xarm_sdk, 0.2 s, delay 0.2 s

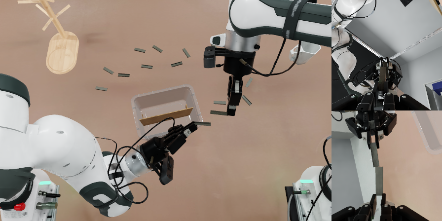R 181 -160 319, -68 5 -73, 71 -17 -68, 13. L 146 -50 277, 40 -81 44, 69 -5 -72, 13. Camera -93 20 1037, 36 1 -93, -1 -100 -1
right.set_servo_cartesian([181.1, -160.0, 318.8, -136.9, 4.7, 81.1])
right.set_gripper_position(126)
left.set_servo_cartesian([145.9, -50.2, 276.8, -58.6, 32.3, -135.7])
left.set_gripper_position(127)

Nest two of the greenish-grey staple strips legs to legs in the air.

right.set_servo_cartesian([161.0, -144.6, 325.5, -135.1, -0.1, 83.6])
right.set_gripper_position(3)
left.set_servo_cartesian([142.9, -61.7, 291.0, -57.6, 32.9, -136.4])
left.set_gripper_position(4)
